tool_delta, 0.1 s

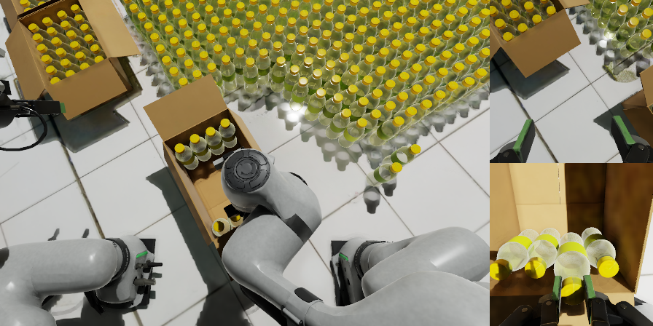R -10 708 94, 0 100 -2, 87 1 49, 30. L -488 527 295, 0 88 48, 100 0 0, 91. Camera 929, -4 96 28, 100 4 0

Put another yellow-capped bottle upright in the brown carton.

R500500528500502500470
